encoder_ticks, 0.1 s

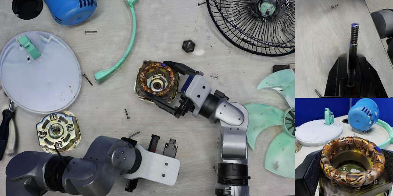R joints -15 -5 -11 1 1 9 62, 313 -60 100, 58 80 -11, 81 -59 -1, 70. L joints -53 26 -59 -46 0 82 -63, 126 -53 84, -19 -54 -82, -94 34 0, 8. Camera 134 -21 848, 19 -2 -98, -9 -100 0
1879,1986,1918,2056,2054,2146,2749,70,1449,2339,1381,1526,2043,2978,1336,8

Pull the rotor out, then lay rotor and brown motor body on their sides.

1879,1986,1918,2056,2054,2146,2749,29,1442,2311,1303,1559,2060,2993,1371,0
